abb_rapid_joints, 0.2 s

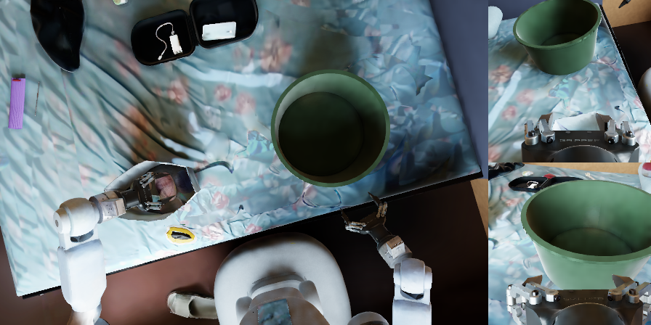R joints -114 76 72 136 19 -33 -38, 290 -335 204, 76 21 -61, 26 -97 0, 103. L joints 9 -31 5 -88 -17 14 87, 492 211 326, 7 -67 -74, -98 8 -16, 66. Camera 445 -63 1488, 5 3 -100, -27 -96 -5
T_ROB_R: MoveAbsJ [-113.6,76.1,71.8,135.6,18.8,-33.2,-37.9], vmax, fine, tool0;
T_ROB_R: g_MoveTo 103.4;
T_ROB_L: MoveAbsJ [9.5,-31.4,4.7,-87.8,-17.4,13.6,87.3], vmax, fine, tool0;
T_ROB_L: g_MoveTo 66.1;

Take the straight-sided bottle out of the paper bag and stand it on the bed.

T_ROB_L: MoveAbsJ [-6.4,-32.5,23.4,-82.2,-17.4,11.0,87.5], vmax, fine, tool0;
T_ROB_L: g_MoveTo 64.9;
